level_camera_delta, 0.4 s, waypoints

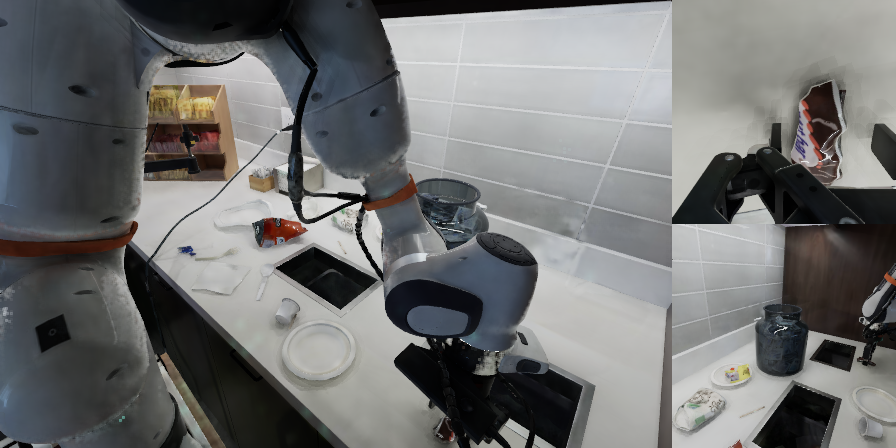R 185 556 322, -3 100 -1, -59 -1 80, 68. Camera 570, -1 49 87, 100 1 0

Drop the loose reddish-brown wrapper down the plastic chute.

R504499497500498497460
